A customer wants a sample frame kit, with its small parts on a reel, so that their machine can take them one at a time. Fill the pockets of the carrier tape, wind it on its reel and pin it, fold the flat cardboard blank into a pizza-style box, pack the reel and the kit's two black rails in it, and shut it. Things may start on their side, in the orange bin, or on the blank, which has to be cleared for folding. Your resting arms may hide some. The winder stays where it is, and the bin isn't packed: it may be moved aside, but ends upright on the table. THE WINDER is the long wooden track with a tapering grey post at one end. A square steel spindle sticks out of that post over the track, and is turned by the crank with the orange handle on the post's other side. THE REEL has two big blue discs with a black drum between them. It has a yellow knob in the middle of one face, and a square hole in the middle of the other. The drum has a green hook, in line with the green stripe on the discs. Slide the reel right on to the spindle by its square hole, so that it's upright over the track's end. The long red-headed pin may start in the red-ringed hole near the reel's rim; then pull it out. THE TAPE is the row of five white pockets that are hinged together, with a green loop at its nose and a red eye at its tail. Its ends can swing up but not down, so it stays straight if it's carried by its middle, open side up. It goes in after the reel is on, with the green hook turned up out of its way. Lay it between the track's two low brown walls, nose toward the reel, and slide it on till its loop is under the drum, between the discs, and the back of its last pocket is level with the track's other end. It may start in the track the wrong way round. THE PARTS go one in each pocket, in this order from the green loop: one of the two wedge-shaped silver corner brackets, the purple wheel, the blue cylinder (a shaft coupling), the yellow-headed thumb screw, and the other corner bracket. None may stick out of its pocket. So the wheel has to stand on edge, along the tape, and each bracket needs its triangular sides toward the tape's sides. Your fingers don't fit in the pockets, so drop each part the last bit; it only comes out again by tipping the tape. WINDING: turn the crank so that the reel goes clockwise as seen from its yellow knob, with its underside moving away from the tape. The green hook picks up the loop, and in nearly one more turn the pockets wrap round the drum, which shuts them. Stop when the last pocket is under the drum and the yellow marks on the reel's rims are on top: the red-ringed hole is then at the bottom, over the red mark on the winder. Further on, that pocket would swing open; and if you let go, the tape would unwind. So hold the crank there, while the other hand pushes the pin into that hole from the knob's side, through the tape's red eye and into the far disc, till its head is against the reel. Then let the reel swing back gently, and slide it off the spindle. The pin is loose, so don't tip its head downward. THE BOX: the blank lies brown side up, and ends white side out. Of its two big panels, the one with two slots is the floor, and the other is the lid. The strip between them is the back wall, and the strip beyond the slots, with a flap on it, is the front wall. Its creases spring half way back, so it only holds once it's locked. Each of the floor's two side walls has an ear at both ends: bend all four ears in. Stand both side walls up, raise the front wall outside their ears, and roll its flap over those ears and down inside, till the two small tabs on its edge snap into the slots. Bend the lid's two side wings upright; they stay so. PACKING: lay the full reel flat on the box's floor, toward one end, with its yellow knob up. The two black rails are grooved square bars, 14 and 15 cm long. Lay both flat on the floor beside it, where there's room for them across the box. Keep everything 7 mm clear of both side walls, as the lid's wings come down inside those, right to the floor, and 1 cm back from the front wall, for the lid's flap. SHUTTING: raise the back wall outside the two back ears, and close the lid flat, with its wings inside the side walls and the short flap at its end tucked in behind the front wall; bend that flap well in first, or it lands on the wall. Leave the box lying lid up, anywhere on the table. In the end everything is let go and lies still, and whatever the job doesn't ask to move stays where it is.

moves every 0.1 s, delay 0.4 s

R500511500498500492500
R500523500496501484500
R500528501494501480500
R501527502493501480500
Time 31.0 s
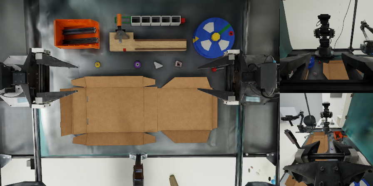C592 R544647255401514499499500600054 L459633255600498498502500600055

R503520506492502483500
R505514511489504485500
R507508514484508489500
R508506514480509492500
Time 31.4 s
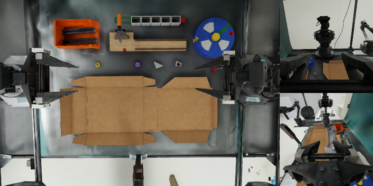C592 R545657255407536498500505600054 L459633255600498498502500600055

R508505513480510493500
R508503515479511494500
R508504514480511494500
R507504515481511493500
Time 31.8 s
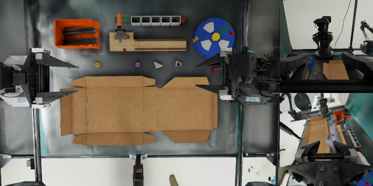C592 R548663258413550497506517598054 L459633255600498498502500600055

R507504514482511493500
R508504514482511493500
R508505514482512493500
R508504515482512493500
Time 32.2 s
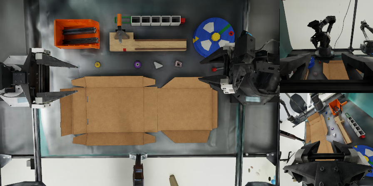C592 R552667263419558495524541588054 L459633255600498498502500600055

R508505514483512492500
R508505515484513492500
R508505514484513492500
R508505515485513492500
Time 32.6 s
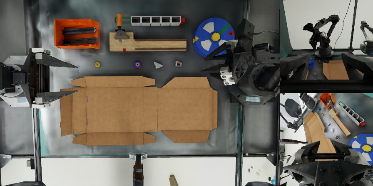C592 R556671268424565493540556573054 L459633255600498498502500600055

R508505515485513492500
R509505515485513492500
R509506515486514492500
R509506516486514492500
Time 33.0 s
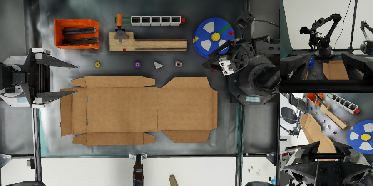C592 R559674272430571491558563552054 L459633255600498498502500600055

R509505516487514492500
R509505516487515492500
R509506516488515491500
R509506516488515491500
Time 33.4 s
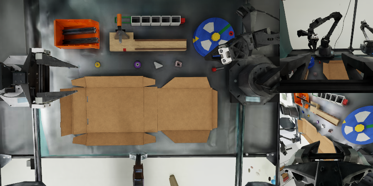C592 R563678277437577488572563528054 L459633255600498498502500600055

R509506516488515491500
R509506516489515491500
R509505516489516491500
R510505516489516491500
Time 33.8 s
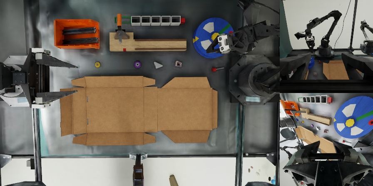C592 R566681281443581486581558506054 L459633255600498498502500600055

R510506516490516490500
R510506516491516490500
R510506516491516490500
R510506516491517490500
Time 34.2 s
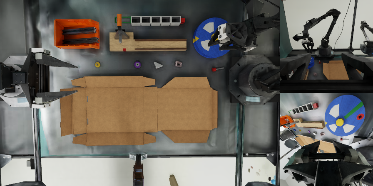C592 R570684285451586484587546481054 L459633255600498498502500600055

R511507516491517490500
R511507516492517490500
R510506515493516491500
R508504514494514492500
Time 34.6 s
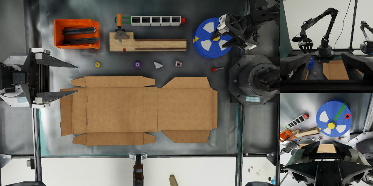C592 R574688291460590481585528455054 L459633255600498498502500600055

R507503511496511493500
R504500508498507496500
R504499507498506497500
R504500507498507496500
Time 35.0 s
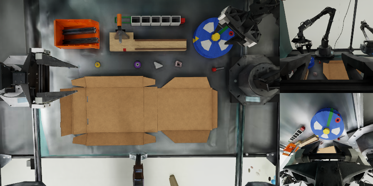C592 R577691295467592480577514438054 L459633255600498498502500600055

R505501508498508496500
R505501508497508496500
R505500508498507496500
R503498506499504498500
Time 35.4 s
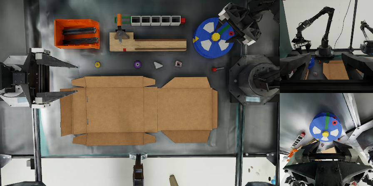C592 R579693297472593478571505430054 L459633255600498498502500600055

R502497504
R501497503
R501497503
R500496503
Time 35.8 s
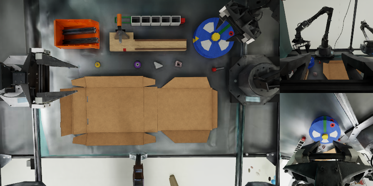C592 R580694299474594477566500425054 L459633255600498498502500600055

R500496503
R501497502
R501498501
hold
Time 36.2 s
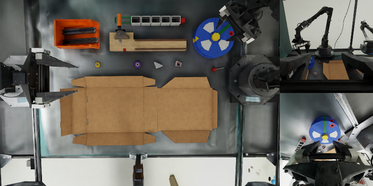C592 R580694299475594477565499424054 L459633255600498498502500600055

hold
hold
hold
hold
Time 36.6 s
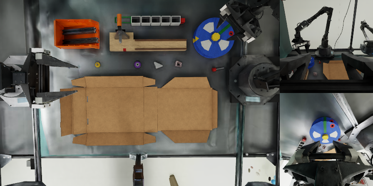C592 R580693300474594477565499424054 L459633255600498498502500600055

hold
R498502502
R497504504
R497504503
R498504501
R498503500
R499502499
R498502499
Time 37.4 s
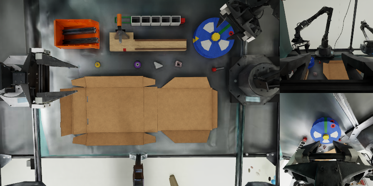C592 R580693300474594478565500424054 L459633255600498498502500600055

R499502499
hold
R497507498
R496513497
R496517494
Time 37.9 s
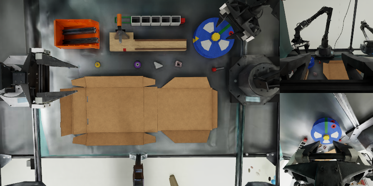C592 R580694301474594478565500424054 L459633255600498498502500600055

R497517492
R498515492
R499510493
R500508493
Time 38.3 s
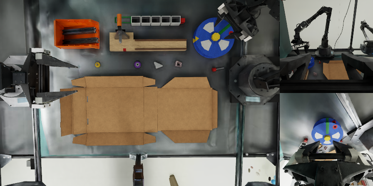C592 R578697301474594479564501423054 L459633255600498498502500600055

R500509493
R500511493
R499511492
R499510492
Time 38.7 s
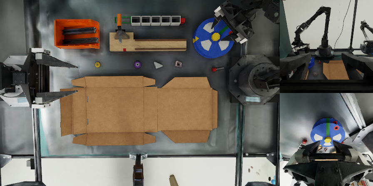C592 R577700301474594479564501423054 L459633255600498498502500600055

R500507493
R502505494
R502503494
R502503494
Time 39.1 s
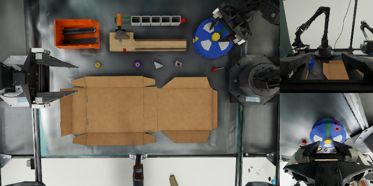C592 R577703300474594479564501423054 L459633255600498498502500600055

R502503494
R502503494
R501502496
R501501498
hold
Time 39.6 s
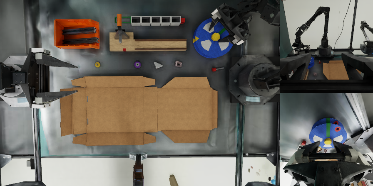C592 R576703300474594479564501423054 L459633255600498498502500600055

hold
hold
R500500500500500500460
R500500500500500500460
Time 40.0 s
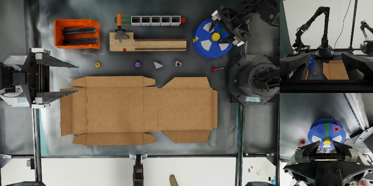C592 R577704299474594478565500424054 L459633255600498498502500600055

R500500500500500500460
R500500500500500500471
R500500500500500500471
R500500500500500500471
hold
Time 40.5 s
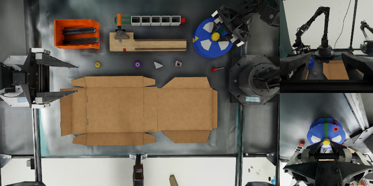C592 R577704298474594478565500424030 L459633255600498498502500600055

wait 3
R499477500502500500490
R497455500503499499490
R491451500511495499490
R487459501517492498490
R484469500521491497490
R483474501522491497490
